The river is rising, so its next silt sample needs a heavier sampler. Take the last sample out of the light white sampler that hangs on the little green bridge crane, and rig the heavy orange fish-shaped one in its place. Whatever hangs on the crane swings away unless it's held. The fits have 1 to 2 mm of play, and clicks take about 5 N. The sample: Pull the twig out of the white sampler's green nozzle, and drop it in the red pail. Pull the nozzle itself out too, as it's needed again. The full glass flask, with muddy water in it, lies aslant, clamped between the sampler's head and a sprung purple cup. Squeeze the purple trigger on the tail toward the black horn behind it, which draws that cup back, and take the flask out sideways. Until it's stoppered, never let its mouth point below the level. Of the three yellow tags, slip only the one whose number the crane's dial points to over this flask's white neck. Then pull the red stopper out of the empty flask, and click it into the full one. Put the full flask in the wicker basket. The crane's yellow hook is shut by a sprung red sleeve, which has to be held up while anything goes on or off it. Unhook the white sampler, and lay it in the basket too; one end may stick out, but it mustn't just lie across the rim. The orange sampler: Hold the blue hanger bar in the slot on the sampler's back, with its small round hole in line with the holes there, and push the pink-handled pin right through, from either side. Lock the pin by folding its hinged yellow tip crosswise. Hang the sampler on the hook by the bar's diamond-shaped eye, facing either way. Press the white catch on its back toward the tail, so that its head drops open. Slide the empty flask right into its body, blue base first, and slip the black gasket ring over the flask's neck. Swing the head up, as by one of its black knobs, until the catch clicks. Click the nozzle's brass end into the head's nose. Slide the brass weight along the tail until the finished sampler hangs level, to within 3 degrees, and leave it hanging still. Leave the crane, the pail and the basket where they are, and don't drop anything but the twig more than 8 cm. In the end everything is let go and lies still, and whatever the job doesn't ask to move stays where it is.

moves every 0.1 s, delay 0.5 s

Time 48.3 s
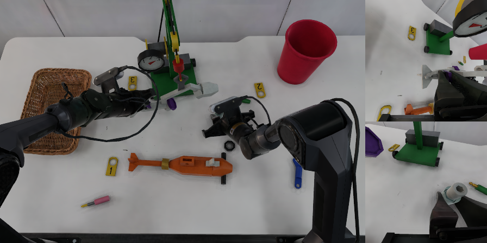C564 R527706358468565569591501541029 L473679355539579548586450512017

R500501499500501500507
hold
hold
R501501499
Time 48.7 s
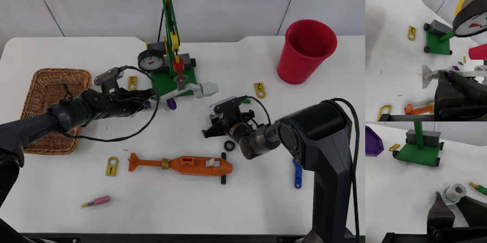C564 R527706358468565569591500541045 L473679355539579548586450512017

R504499490
R507497482
R508490476501500500500
R506481475503500501500
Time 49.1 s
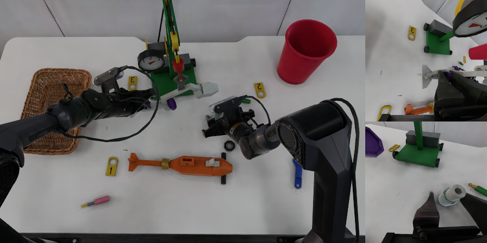C564 R527706359469564570591500541062 L473679355539579548586450512017

R493461484508501502500
R481446492513501502500
R472431496517501503500
R469423496519502504500
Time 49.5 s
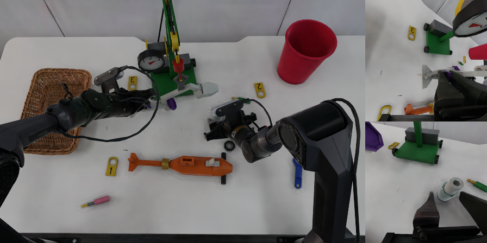C564 R529706355469565569591500541062 L473679355539579548586450512017

R469421494519503504500
R469421494519504505500
R468421497519505505500
R466419499519506505500
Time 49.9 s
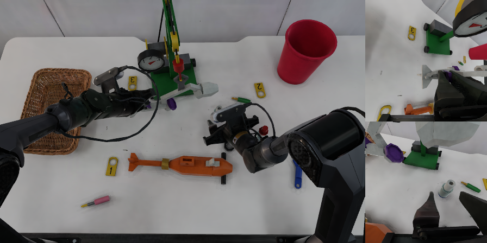C564 R526694350469558575592498540062 L473679355539579548586450512017

R468425499517506504500
R472432498515505503500
R480448498512504502500
R485460498509503502500
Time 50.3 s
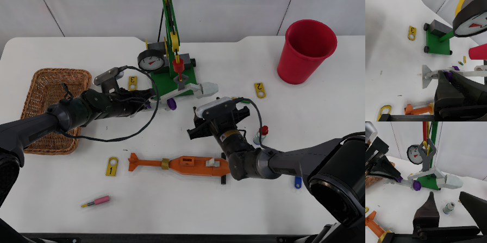C564 R514669349468539586593494537062 L473679355539579548586450512017

R492476498505502502500
R496486498
R499492499
R499493499
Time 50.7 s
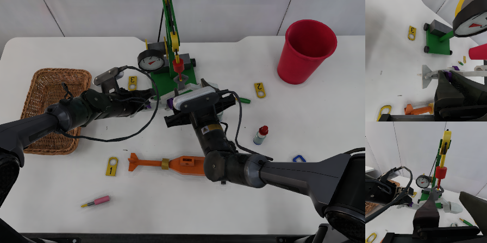C564 R503646349472521594595491530062 L473679355539579548586450512017

R498493499
R498493499
R498494499
R499496499
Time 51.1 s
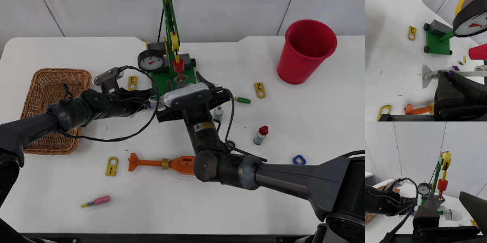C564 R501640349474516595596490527062 L473679355539579548586450512017

R499498499
hold
hold
hold
hold
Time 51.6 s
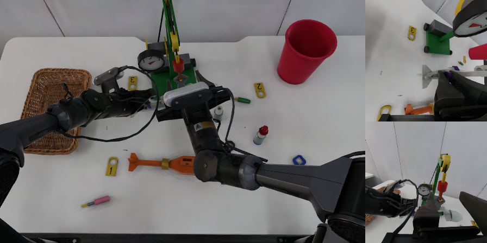C564 R500639349474515595596491527062 L473679355539579548586450512017

R499500507500501500480
R497500513500501501480
R496502518499501501490
R496507520
R495510519
R494511518
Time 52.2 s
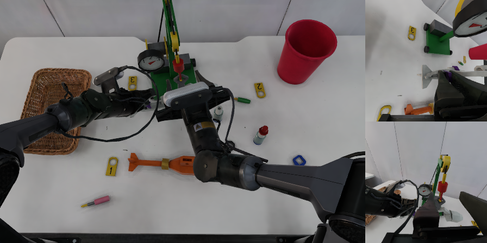C564 R500638349474515595596491528057 L473679355539579548586450512017

R494511516
R494511515
R495510510
R496509506
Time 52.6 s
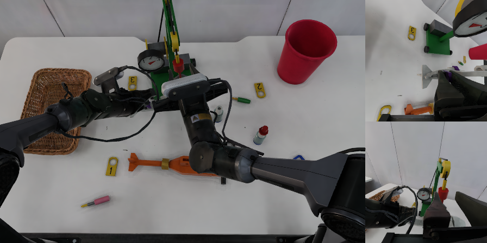C564 R499636354475513596596493526042 L473679355539579548586450512017

R497508503
R498508502
R498509502
R498509502
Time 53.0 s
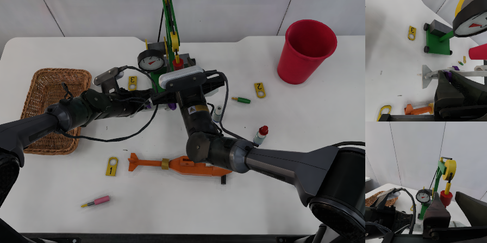C564 R498637358475513596596492526042 L473679355539579548586450512017

R499507501
R499504501
hold
hold
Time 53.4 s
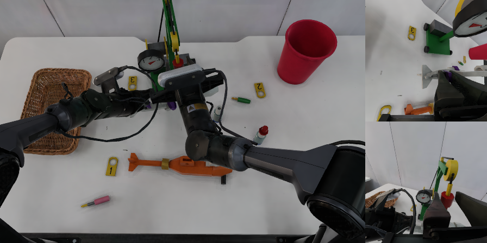C564 R497637359475513596596492526042 L473679355539579548586450512017

hold
hold
R500500500500501500460
R500500500500501500460
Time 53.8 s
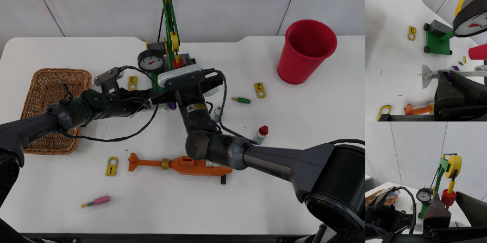C564 R497639359474515595596492527042 L473679355539579548586450512017

R500500499500500500474
R500500500500500500476
R500500500500500500476
R500500500500500500476
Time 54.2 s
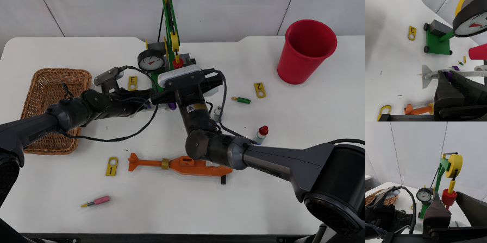C564 R497639359474515595596492527035 L473679355539579548586450512017

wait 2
R500496500
R500492499
R500487499
R499484499
R499480499
R499479499
R499482499
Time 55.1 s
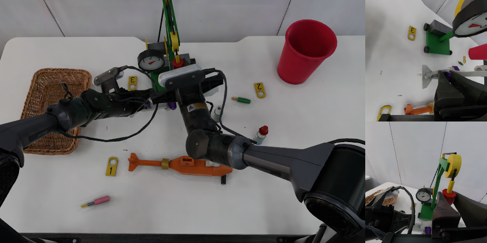C564 R497639360475515596596492527025 L473679355539579548586450512017

R499486499
R499488499
R499488500
R499488500
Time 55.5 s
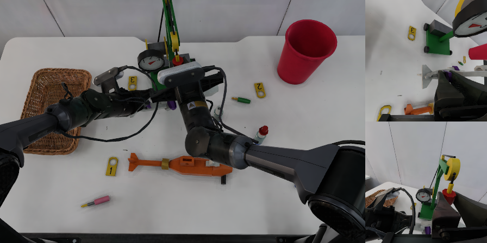C564 R497637360475517595596492526025 L473679355539579548586450512017

R499488499
R499490499
R499494499
R500497499
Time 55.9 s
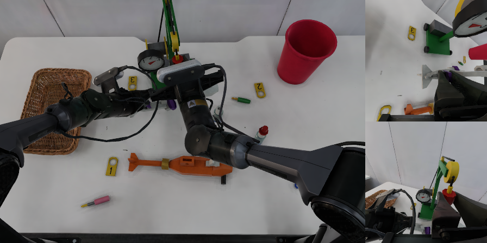C564 R497636359475517595596492526025 L473679355539579548586450512017

R500498499
hold
hold
L499498498
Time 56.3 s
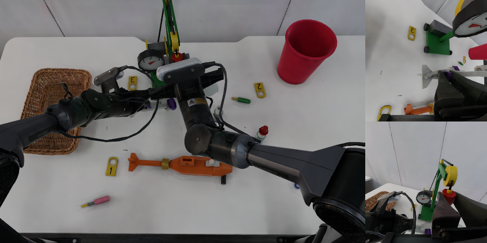C564 R497634360475516596596493526025 L473679355539579548586450512017

L499495497
L499495496
L499494495
L500495493
L500496493
L500497493
L500497492
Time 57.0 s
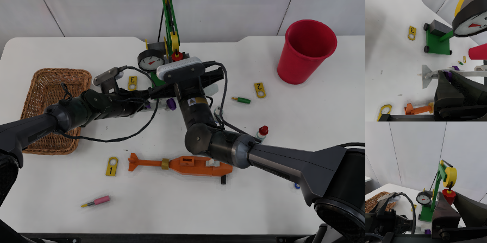C564 R497634360475516596596493526025 L473678355539579548586450512017

L500498493
L500498494
L500498494
L499498496
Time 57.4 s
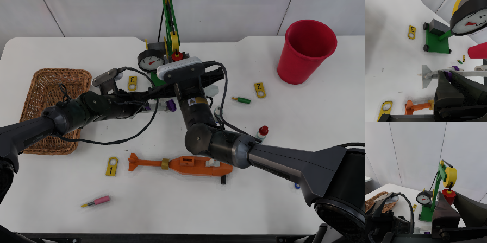C564 R497634360475516596596493526025 L473677353539579548586450512017

L499498496
L499498496
L499498497
L499498499
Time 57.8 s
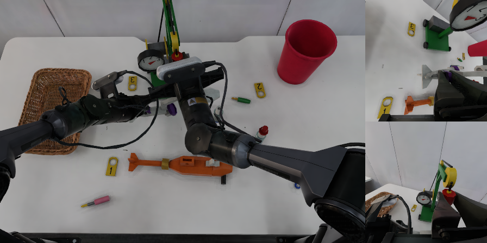C564 R497634360475516596596493526025 L473677349539579547586451512017

L499497501
L499497503
L498497503
L498498503
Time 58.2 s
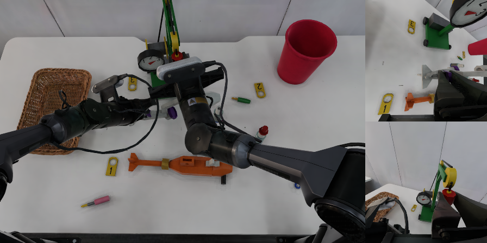C564 R497634360475516596596493526025 L473677347539579547586451511017

L498498503
L498498503
L499499502
hold
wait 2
